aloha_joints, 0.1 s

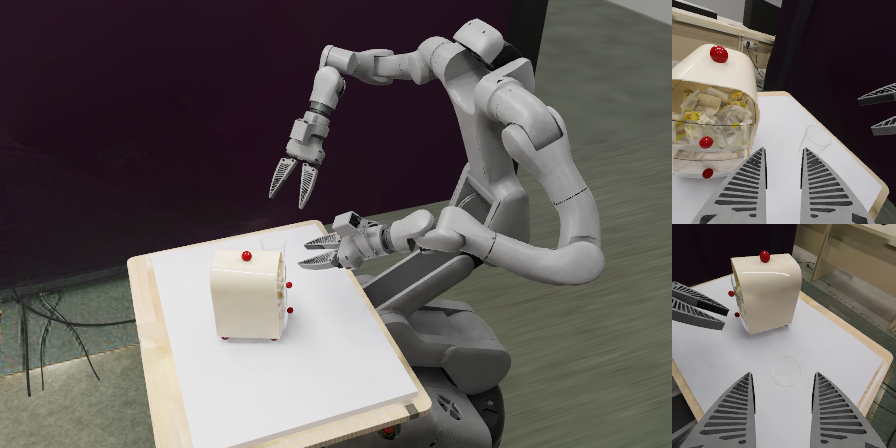R joints -81 -66 20 -147 77 -74 -1, 431 -174 205, 51 39 -76, 71 -70 12, 78. L joints 92 43 2 -142 -63 47 8, 440 23 156, 61 -63 -48, -55 -78 30, 47. Camera 816 1244 1123, -29 -77 -56, -94 35 0
[1.606, 0.744, 0.037, -2.485, -1.093, 0.816, 0.138, 0.39, -1.418, -1.160, 0.355, -2.559, 1.338, -1.285, -0.012, 0.65]

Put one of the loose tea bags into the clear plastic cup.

[1.735, 0.722, -0.054, -2.490, -1.114, 0.754, 0.114, 0.34, -1.179, -1.318, 0.122, -2.474, 1.342, -1.218, 0.086, 0.60]
